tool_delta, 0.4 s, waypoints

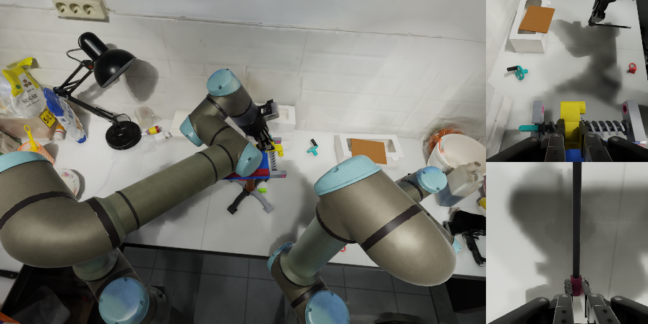R 549 980 492, 2 96 27, -100 0 8, 12. L 102 744 568, 48 87 5, 4 4 -100, 17. Camera 1053, 1 83 56, 100 -2 0

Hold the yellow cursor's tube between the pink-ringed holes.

R500500500500500500488 L497500503500500500483
